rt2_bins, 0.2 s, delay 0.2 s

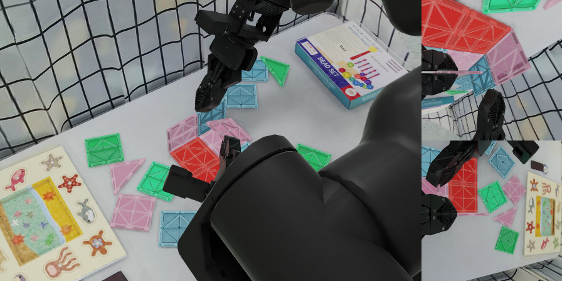R 517 -17 92, -2 58 -82, 100 5 1, 0. L 442 -37 32, 80 -54 -28, 2 -43 90, 6. Camera -108 381 872, 53 -36 -77, -56 -83 0

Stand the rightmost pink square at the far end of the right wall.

0 128 128 128 128 128 128 255 128 124 133 151 129 127 255
